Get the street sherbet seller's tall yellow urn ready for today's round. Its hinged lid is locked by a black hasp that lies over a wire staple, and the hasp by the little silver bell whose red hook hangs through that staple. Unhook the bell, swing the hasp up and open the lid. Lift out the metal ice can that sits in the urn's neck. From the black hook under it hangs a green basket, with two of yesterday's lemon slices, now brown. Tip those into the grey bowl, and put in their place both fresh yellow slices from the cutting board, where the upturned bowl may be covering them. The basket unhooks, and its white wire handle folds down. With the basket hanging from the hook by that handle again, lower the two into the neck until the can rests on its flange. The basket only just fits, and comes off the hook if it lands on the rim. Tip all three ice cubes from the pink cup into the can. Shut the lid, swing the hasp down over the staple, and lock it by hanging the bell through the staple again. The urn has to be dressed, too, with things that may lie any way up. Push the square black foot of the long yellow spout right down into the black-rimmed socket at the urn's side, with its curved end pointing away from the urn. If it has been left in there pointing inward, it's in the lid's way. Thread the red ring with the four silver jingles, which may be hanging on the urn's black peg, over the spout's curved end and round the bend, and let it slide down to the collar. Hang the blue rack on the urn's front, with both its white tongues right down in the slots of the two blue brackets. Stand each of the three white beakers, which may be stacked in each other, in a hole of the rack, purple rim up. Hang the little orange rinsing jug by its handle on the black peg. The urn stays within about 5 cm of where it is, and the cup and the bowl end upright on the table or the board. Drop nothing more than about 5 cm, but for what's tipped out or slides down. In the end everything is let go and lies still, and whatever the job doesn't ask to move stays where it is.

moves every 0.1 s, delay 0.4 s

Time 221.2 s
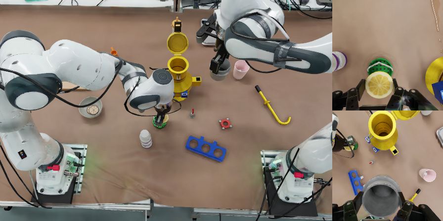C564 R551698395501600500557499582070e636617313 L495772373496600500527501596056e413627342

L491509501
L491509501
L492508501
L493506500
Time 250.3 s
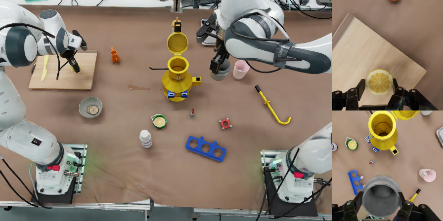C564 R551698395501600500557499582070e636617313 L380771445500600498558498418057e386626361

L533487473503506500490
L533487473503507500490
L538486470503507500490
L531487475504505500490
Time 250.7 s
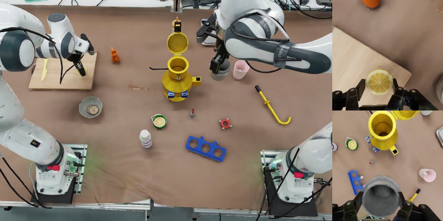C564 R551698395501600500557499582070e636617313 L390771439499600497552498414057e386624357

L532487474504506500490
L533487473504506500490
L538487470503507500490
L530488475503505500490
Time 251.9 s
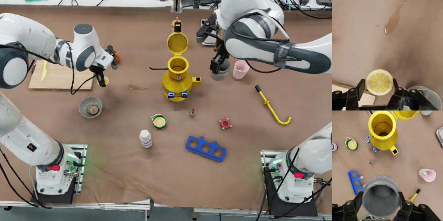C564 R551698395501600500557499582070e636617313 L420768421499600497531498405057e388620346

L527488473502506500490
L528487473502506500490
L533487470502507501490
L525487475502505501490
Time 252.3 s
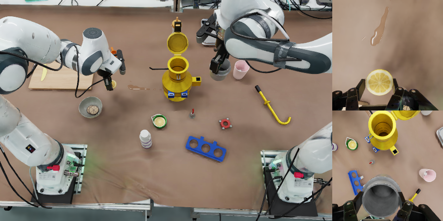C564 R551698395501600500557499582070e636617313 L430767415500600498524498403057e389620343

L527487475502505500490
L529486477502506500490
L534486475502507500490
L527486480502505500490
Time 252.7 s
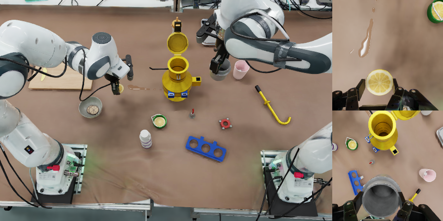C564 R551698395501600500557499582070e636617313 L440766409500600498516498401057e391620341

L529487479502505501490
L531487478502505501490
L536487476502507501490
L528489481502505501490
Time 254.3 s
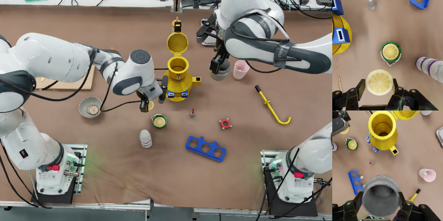C564 R551698395501600500557499582070e636617313 L478760383501600498485498401057e399621337

L529505487503505502490
L528515486503506502490
L521514490503504502490
L512521495503502501490
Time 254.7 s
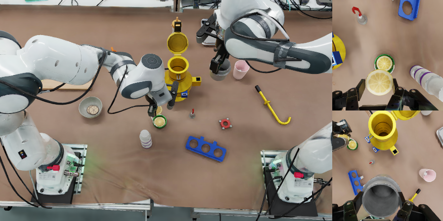C564 R551698395501600500557499582070e636617313 L488759377501600497478498403057e403622337

L504526501503500501490e514510513
L500520505504499500490e509507511
L497521506503499500490
L496519506503499499490
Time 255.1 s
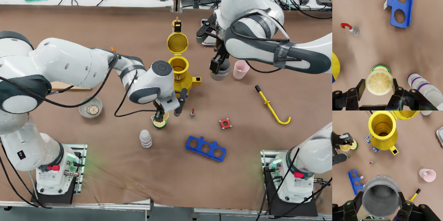C564 R551698395501600500557499582070e636617313 L495762372500600497472497404057e409625339

L496516506503499499490
L495515504504499499490
L493512504504499499490
L492510503504499499490
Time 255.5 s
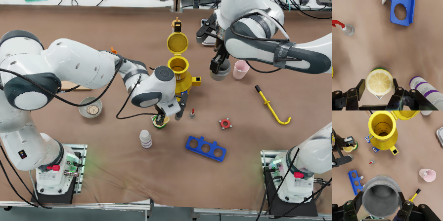C564 R551698395501600500557499582070e636617313 L495770372499600497471496404057e413627342

L493505503504499499490
L492504504504499499490
L492504504504499499490
L491505505504499500490
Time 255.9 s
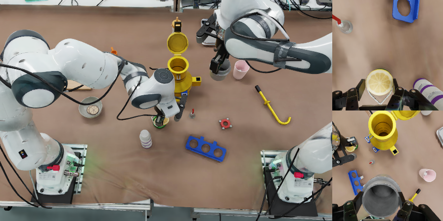C564 R551698395501600500557499582070e636617313 L495775373499600497471496404057e415629345

L490506505504499500490
L492505504504499500490
L493502504504499499490
L494500503504498499490
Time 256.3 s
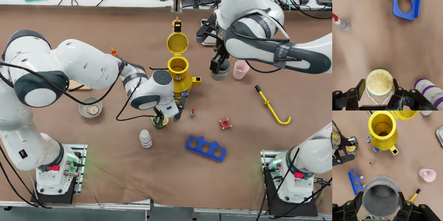C564 R551698395501600500557499582070e636617313 L494777373499600497471496404057e416630345

L495499503504498499490
L495498503504499499490
L495498503504499499490
L495498503504499499490
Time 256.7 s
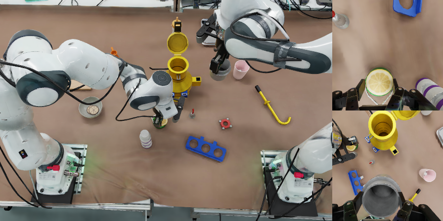C564 R551698395501600500557499582070e636617313 L493778373498600497471496404057e416630346

L494498503504499499490
L494498503503499499490
L494498503503499499490
L495498503503499499490
L495498503503499499490
L495498502503499499490
L495498502503499499490
L495498501503499499490
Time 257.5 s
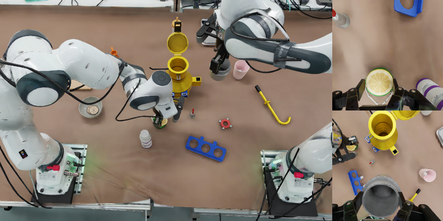C564 R551698395501600500557499582070e636617313 L493778373499600497471497404057e416630346

L495498501503500499490
L496498501503500499490
L496498501503500499490
L496498501503500499490
L496498501503500499490
L496498501503500499490
L495498501503499500490
L495497501
L496496501
L498495501
L498495501
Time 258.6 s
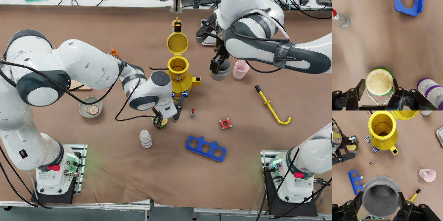C564 R551698395501600500557499582070e636617313 L492779374499600498471498404057e416630346

L495493501502499499490
L493491500503499499490
L493491500503499499490
L494491500
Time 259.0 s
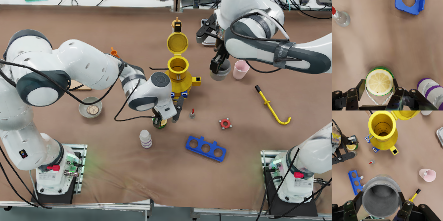C564 R551698395501600500557499582070e636617313 L492779374499600498472498404057e416630346

L495492500
L496493500
L497494500
L497495500
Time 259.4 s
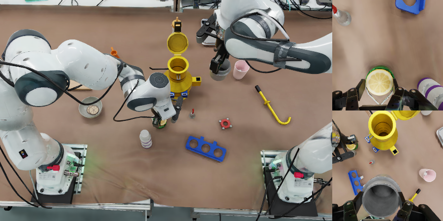C564 R551698395501600500557499582070e636617313 L491779374500600500472500404057e416630346

L498495500
L498495500
L498494500
L498494500
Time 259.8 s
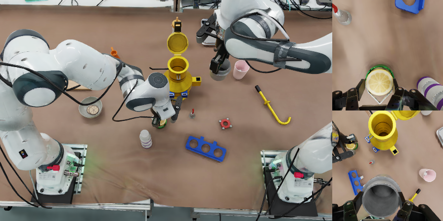C564 R551698395501600500557499582070e636617313 L491778374500600500472500404057e415629345

L498494500
L498494500
L498494500
L498495500
L498496499
L498498499
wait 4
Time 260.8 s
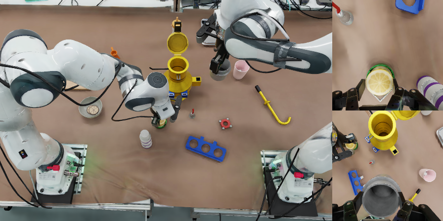C564 R551698395501600500557499582070e636617313 L490777374501600501473501404057e414629344

hold
hold
hold
hold
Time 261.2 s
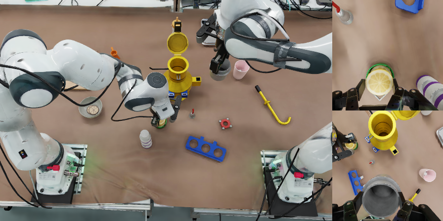C564 R551698395501600500557499582070e636617313 L490777374500600501473501404057e414628344

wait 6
L501500500500500500514
L501500500500500500511
L501500500500500500511
hold
hold
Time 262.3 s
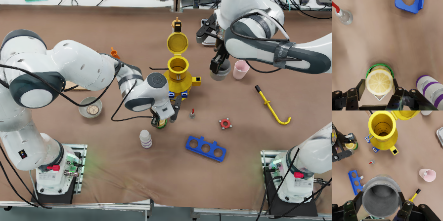C564 R551698395501600500557499582070e636617313 L490777374500600501473501404057e414628344

hold
hold
hold
hold
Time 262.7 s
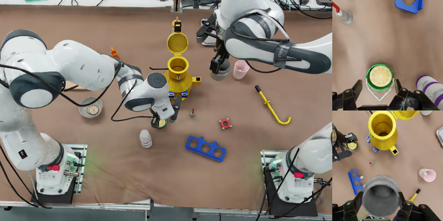C564 R551698395501600500557499582070e636617313 L490777374500600501473501404068e414628344

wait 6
L503490499
L506479498
L508467497
L508457495
R495503499500493500490 L511455484501499501500
R489506498500486500490 L513458473503498502500
R487508498500484500490 L512468470503498502500
R485510499500482500490 L514481464505498503500
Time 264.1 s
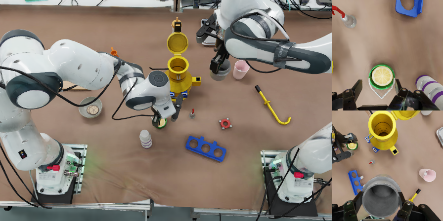C564 R551698395501600500557499582070e636617313 L492772375500600502472502404068e412627342

R483513501500481500490 L515492462507497504500
R481515503500480500490 L516499460507497504500
R480517504500479500490 L519501457508497504500
R479517504500479499490 L521503457508497505500
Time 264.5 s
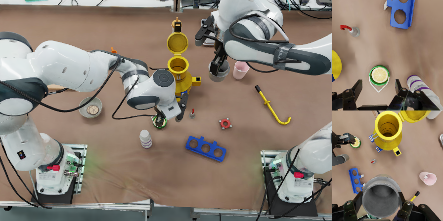C564 R550698393501600500549499587070e636617313 L496760368499600506474506404068e407624336

R479517504500479499490 L523504459508497505500
R478516504499479500490 L517508458508496506500
R476515504499478500490 L510513456509496506500
R477513505500479500490 L503515458509496506500
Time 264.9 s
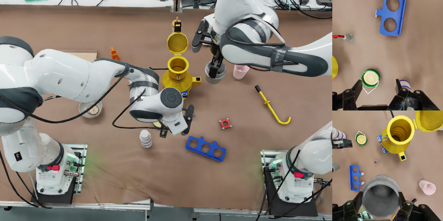C564 R546700392501600500533499594070e636617314 L499758356496599516477514404068e408623332

R476513504500480500490 L490517463509496506500
R476514504500479500490 L478518469508496506500
R477514504500479500490 L470518475508497506500
R477514504500479500490 L463519477508497506500
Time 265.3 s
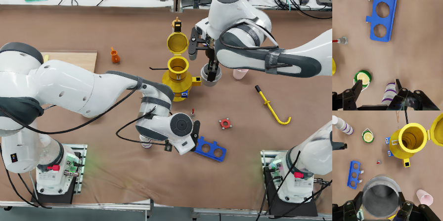C564 R542703391501600500514500599070e634617316 L502757343491596526480524405068e411624328

R477514504500479500490 L458519477508497506500
R476514504499480500490 L457518476508497506500
R476514504499479500490 L456517476508497505500
R476515504500479500490 L455515476508497505500
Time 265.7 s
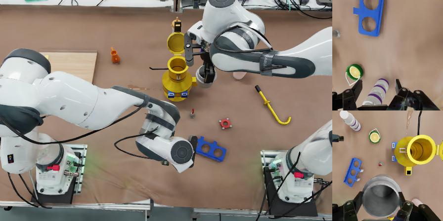C564 R538705390501600500495500600070e632617318 L496761334485592536483533407068e414625325

R476515505500479500490 L456515477508498505500
R474516503500477500490 L468510484506499504500
R472517502500474500490 L480507491503500503500
R470518502500472500490 L490504496
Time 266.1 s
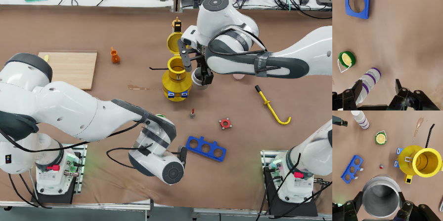C564 R534708389500600500477500597070e629617321 L484765327480588544485541410068e413625321

R469519502500471500490 L495503500
R468520502499470500490 L495503500
R468520502499470500490 L495503500
R468520502499470500490 L496503500
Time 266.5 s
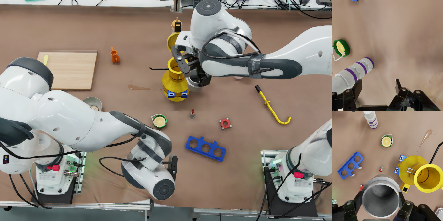C564 R529710389500600501456500590070e627618323 L476767323477584549486547413068e413625319

R468520502500471500490 L496504500
R468520502500471500490 L496503500
R468520501500470500490 L496503500
R468519501499470500490 L496504500
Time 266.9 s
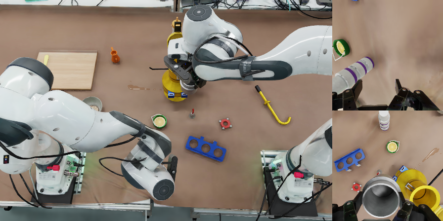C564 R522714388500600500432500574070e623619326 L476767323477584549486547413068e413625319

R468519501499470500490 L496503500
R468520501499470501490 L496504500
R468520501500471501490 L496503500
R469521500500471501490 L496504500
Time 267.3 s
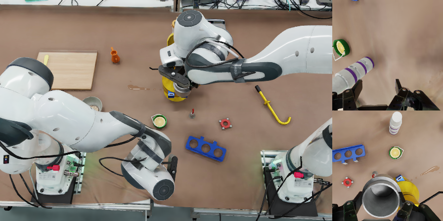C564 R515718387500600501414500552070e618620330 L476767323477584549486547413068e413625319

R469521499500471500490 L496504500
R468521499499470500490 L496504500
R468521499499470500490 L496503500
R467521500499470501490 L496503500
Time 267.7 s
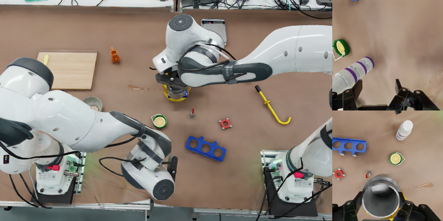C564 R509721386500600500403500525070e614622333 L476767323477584549486547413068e413625319

R467521500499470501490 L496504500
R468521500499471501490 L496504500
R468521499499471501490 L496504500
R468521499499471501490 L496504500
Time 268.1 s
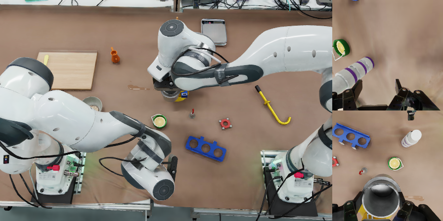C564 R502725385500600501400500497070e609624337 L476767323477584549486547413068e413625319

R468521499499470501490 L496504500
R468521499499470501490 L496503499
R467522498499470501490 L498503499
R468521498499472501490 L499502498
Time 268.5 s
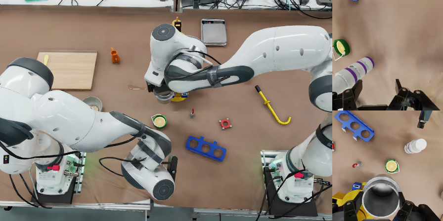C564 R496728384500600501405500469070e605627340 L476767323477584549486547413068e413625319

R471520499499475501490 L500502498
R474518499499479501490 L500502498
R480515500499486501490 L500502498
R483513500499488501490 L500502498
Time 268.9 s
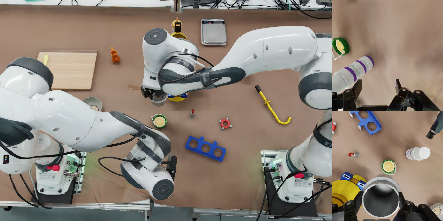C564 R489732383499600501418500443070e600631344 L475768323476584549486547413068e413625319

R484512500499488501490 L501502498
R484513500499487501490e490516518 L501501498
R483513499498487500490e490517520 L501501499
R483514499498487500490
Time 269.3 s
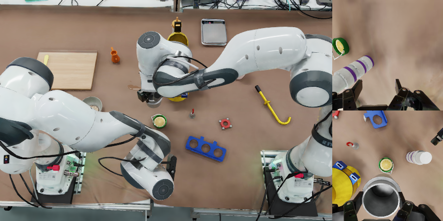C564 R484735382499600501429500429070e597634347 L475768323476584549486547413068e413625319

R487513501497490500490
R491511503497493500490
R494509503497496500490e496511515
R496508502497497500490
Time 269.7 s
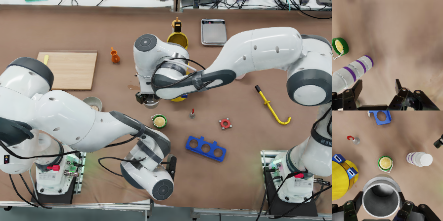C564 R481736382499600502437501422070e595636348 L474768323476584549486547413068e413625319

R497507501497497500490 L501501499
R497508501497498500490 L501501499
R497508501498498500490 L501501499
R497508501498498499490 L501501498
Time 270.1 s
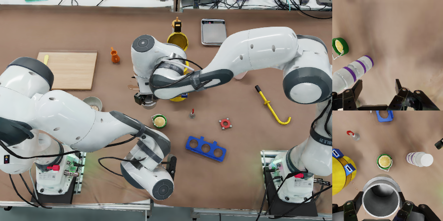C564 R479737382498600502442501419070e594638350 L474768323476584549485547413068e413625319

R497508501498498499490
R497508501498498499490
R496508501497498500490
R496508500497498500490
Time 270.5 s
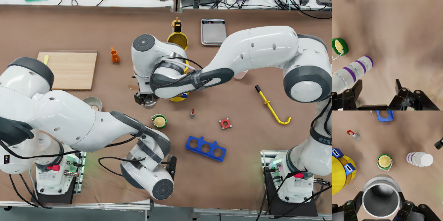C564 R479737382498600502442500419070e594638351 L474768323476584549485547413068e413626319

R496509500497498500490
R496509500497498500490
R496508500497498500490
R496508500497498500490
R496508501497498500490
R496508501497498500490
R496508501497498500490
R496508501497498500490
R496508500497498500490
R496508501
R497506501
R498503501
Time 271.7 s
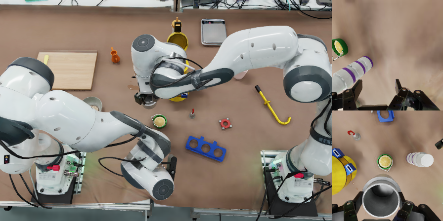C564 R480737382498600502442500418070e594638351 L475768323476584549485546413068e414626319

hold
hold
hold
hold
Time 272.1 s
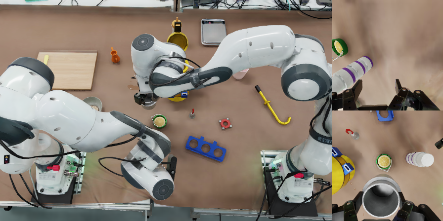C564 R479739382498600500443499418070e594639353 L475768323476584549485546413068e414626319

hold
hold
hold
hold
hold
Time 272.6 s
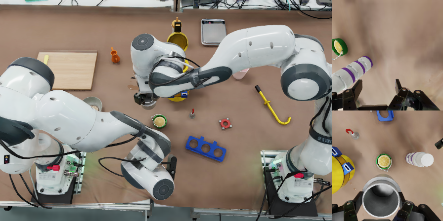C564 R479738382498600499443499418070e594640353 L475768322476584549485546413068e414626319

hold
hold
R494509493
R487519488501499499490
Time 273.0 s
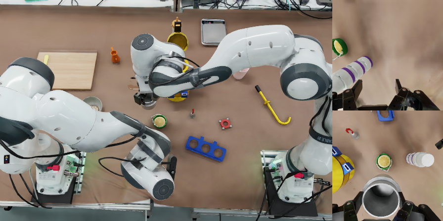C564 R479739382498600499444498417070e593640353 L475768322476584549485546413068e414626319

R485528487
R484533488
R488533492e488519511
R491529498e492516512
R494525499500502502490
R495522500500503502490
R497519499500503502490
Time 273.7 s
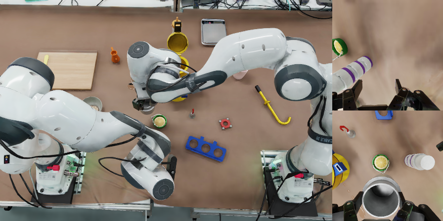C564 R476746379500600499446500416070e590644355 L475768322476584549485546413068e414626319

R497516498500503502490
R498514497500502502490
R499510498e502504508
R499510498501502502490e503504508
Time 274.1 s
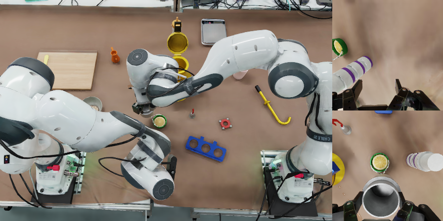C564 R476754379501600499446500416070e588648358 L475768322476584549485546413068e414626319

R500510497500503502490
R501512496500503502490
R501513496
R500510495
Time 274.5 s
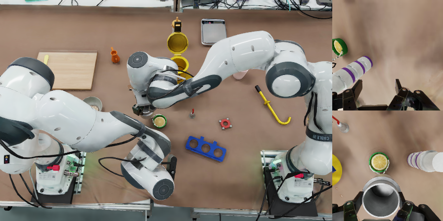C564 R475757379501600499446500416070e587650359 L475768322476584549485546413068e414626319

R501508494
R501505494e503500503
R501503495e503499503
R502503494
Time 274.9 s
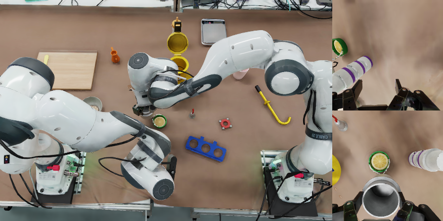C564 R475759380500600499446499416070e588651361 L475768323476584549485546413068e414626319

R503504495
R503504495
R503504494
R503504494
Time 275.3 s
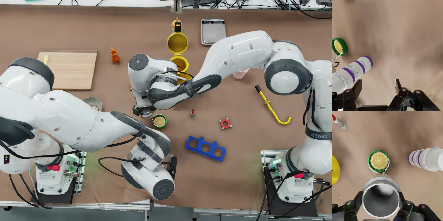C564 R475760380500600500446499416070e588652362 L475768323476584549485546413068e414626319

R503504494
R503504494
R503504494
R503503494
R502502496
R502500499
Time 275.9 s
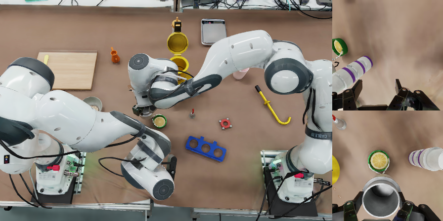C564 R475760380499600500445499416070e588652362 L475768322476584549485546413068e414626319

R502498501
R502498501
R502498501
R502498500
